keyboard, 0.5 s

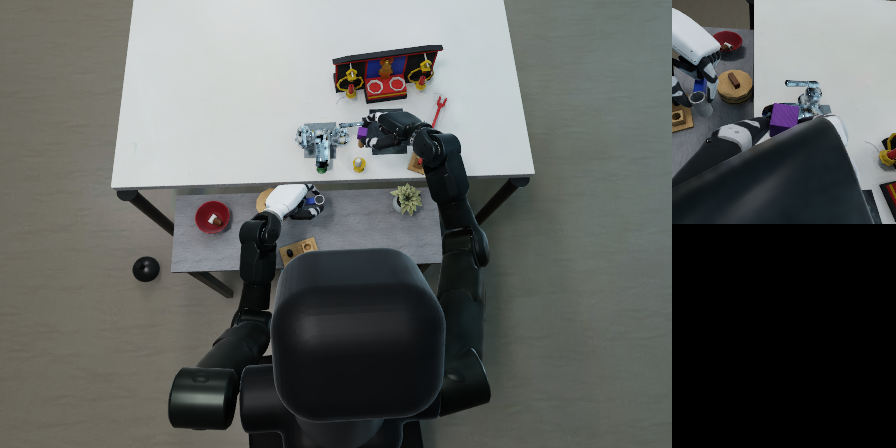R 65 983 538, -81 58 11, 5 -12 99, 20, tips -32 64 206, -24 102 200, -28 70 135, -50 80 129, -71 91 124. L -40 1112 414, 72 64 25, -23 -11 97, 25, tips 13 61 214, 7 107 209, 19 64 148, 41 72 143, 64 83 142. Camera 1188, 0 95 30, 100 0 0

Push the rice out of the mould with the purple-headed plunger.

R> x20 L> a34 f14 s45 q1 x25
